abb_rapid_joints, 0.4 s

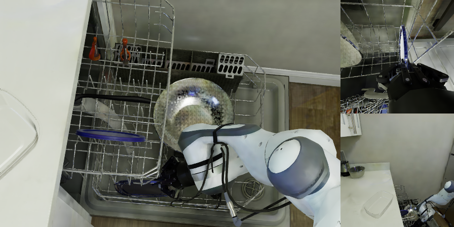R joints -25 98 29 -90 36 162 -145, 415 192 -517, -6 70 -71, -99 2 11, 11. Camera 146 202 852, 34 -4 -94, -1 -100 4
MoveAbsJ [-25.4,98.2,29.0,-90.4,35.6,162.3,-145.5], vmax, fine, tool0;
g_MoveTo 11.5;

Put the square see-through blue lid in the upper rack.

MoveAbsJ [-30.7,91.9,27.5,-98.5,36.6,162.6,-148.6], vmax, fine, tool0;
g_MoveTo 0.4;
